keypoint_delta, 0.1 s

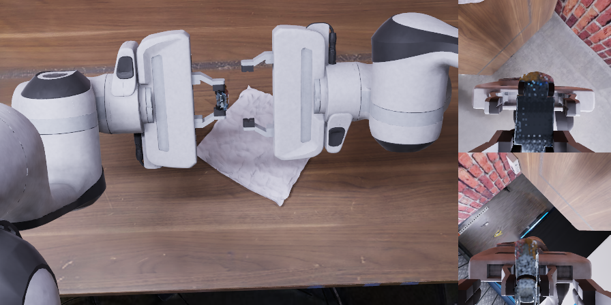R 30 758 441, -100 2 -3, 4 72 -70, 76. L -16 745 428, 100 0 5, -4 -70 71, 29. Camera 1048, 0 91 42, 100 0 0

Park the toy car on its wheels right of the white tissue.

R485502504500498505501507500 L500500500500504496499496504
